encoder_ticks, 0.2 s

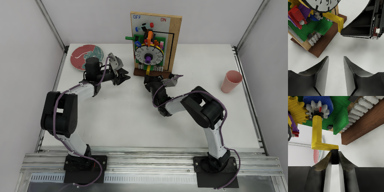R joints 44 121 57 52 37 70, 435 12 106, 98 11 -17, -11 -46 -88, 14. L joints -8 99 54 24 53 24, 417 123 157, 43 -88 -22, -90 -41 -13, 30. Camera -169 18 962, 49 2 -87, 1 -100 -1
2547,3430,2698,2639,2473,2848,14,1953,3170,2657,2320,2653,2326,30

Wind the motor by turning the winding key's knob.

2536,3446,2667,2630,2479,2844,0,1953,3170,2657,2320,2653,2326,30
